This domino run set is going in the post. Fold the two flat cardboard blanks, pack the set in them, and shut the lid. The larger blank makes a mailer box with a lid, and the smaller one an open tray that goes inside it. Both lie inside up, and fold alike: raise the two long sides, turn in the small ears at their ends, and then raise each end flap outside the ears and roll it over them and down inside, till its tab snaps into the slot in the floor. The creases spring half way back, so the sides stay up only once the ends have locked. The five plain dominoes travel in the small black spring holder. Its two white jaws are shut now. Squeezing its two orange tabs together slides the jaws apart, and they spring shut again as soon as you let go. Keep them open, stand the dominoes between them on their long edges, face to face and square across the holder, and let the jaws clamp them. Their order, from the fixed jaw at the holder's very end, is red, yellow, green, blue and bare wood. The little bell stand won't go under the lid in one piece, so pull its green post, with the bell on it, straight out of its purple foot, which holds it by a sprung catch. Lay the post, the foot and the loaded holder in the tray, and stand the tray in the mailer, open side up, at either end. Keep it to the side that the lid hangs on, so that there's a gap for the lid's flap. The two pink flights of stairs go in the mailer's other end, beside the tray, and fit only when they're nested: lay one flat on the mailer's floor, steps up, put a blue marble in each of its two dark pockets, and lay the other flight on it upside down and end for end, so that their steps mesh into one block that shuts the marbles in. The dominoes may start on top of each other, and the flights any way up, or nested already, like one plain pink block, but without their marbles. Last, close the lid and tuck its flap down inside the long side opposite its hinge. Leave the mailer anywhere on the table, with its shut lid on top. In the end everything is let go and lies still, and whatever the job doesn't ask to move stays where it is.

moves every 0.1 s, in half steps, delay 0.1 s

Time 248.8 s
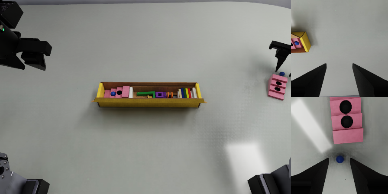C552 R618620368499600503415498553041 L432578335502593536400499509050

R500506500500502500467
R500504500500502500467
R500504500500500500480
R500504500500500500494
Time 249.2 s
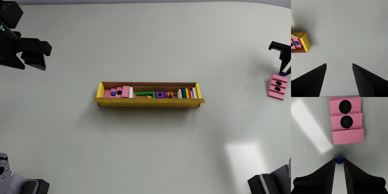C552 R618620368499600503416498554014 L432578335502593536400499509050

R500504500500500500494
R500504500500500500494
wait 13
R487474499500494500490
R475446497501488502490
R437430491502474503490
R410422486507462503490
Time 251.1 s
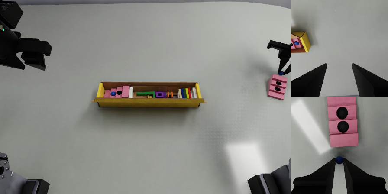C552 R615617368498600502413497549014 L432578335502593536400499509050

R391430482505456504490
R389438476503456505490
R388446474504454507490
R388450474504454507490
